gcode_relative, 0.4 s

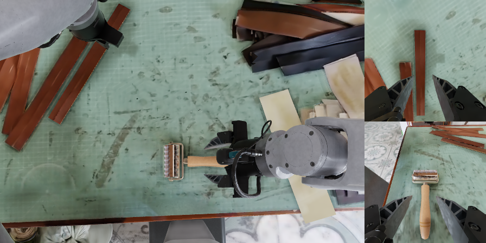R 205 -42 50, 2 63 -77, 100 -5 -1, 50. L 456 179 65, 0 -1 -100, -51 -86 1, 39. Camera 155 12 909, 15 -1 -99, -4 -100 0

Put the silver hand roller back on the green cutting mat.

T1 G91 G1 X-0.4 Y-2.0 Z3.5 A0.0 B0.0 C0.0 S51.5
T2 G91 G1 X-1.6 Y1.2 Z5.1 A0.4 B0.0 C-0.1 S40.2
